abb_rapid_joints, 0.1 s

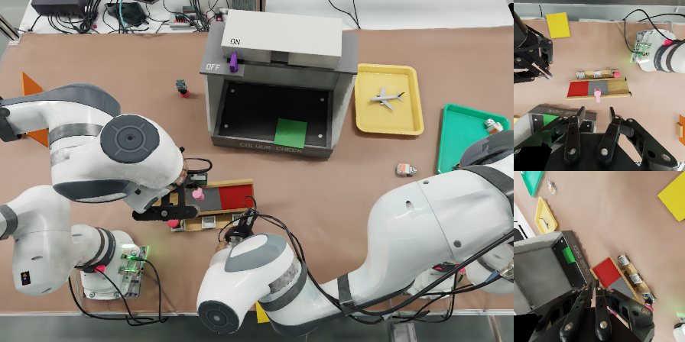R joints 73 15 27 -106 -44 101 -123, 62 55 274, 61 -7 -79, -68 47 -56, 5. L joints -77 -38 1 -143 9 104 99, 125 207 363, 12 4 -99, -4 100 4, 52. Camera -88 16 1042, 35 1 -94, 0 -100 -1
T_ROB_R: MoveAbsJ [73.3,14.5,27.4,-106.1,-43.7,100.5,-123.2], vmax, fine, tool0;
T_ROB_R: g_MoveTo 4.8;
T_ROB_L: MoveAbsJ [-77.3,-38.2,0.7,-142.9,8.7,103.5,98.9], vmax, fine, tool0;
T_ROB_L: g_MoveTo 52.1;

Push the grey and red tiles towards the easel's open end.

T_ROB_R: MoveAbsJ [77.3,25.9,26.4,-95.9,-51.4,95.7,-124.9], vmax, fine, tool0;
T_ROB_R: g_MoveTo 2.6;
T_ROB_L: MoveAbsJ [-76.4,-36.4,6.2,-147.7,6.0,110.9,101.7], vmax, fine, tool0;
